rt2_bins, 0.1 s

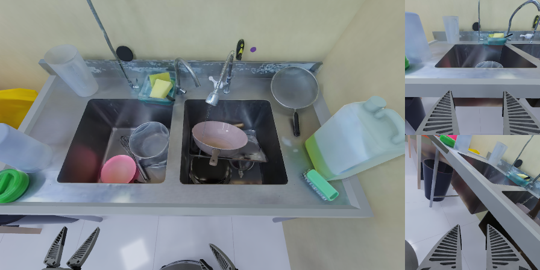R 423 -116 -13, 65 55 -52, 76 -52 40, 55. L 494 332 32, 91 0 -41, 0 -100 0, 105. Base. Camera 476 -91 754, 49 0 -87, 1 -100 1

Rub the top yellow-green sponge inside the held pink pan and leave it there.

0 123 135 138 123 122 144 136 139 136 142 126 124 127 30 128 128 128
